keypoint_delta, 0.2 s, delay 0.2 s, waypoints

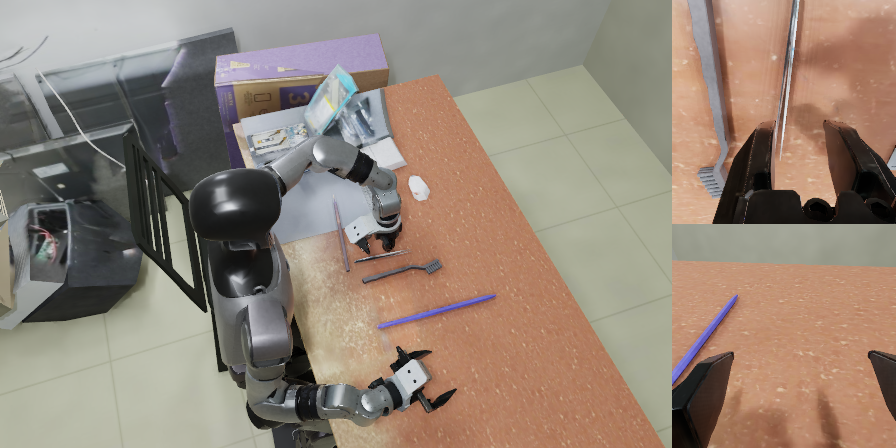R 202 1153 401, 84 28 47, 48 4 -87, 81. L 116 1217 734, 4 100 3, -32 -1 95, 27. Camera 1262, 0 84 54, 100 0 0

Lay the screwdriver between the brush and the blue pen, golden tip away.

R500500500500500500500500500 L480488504488500499521498507
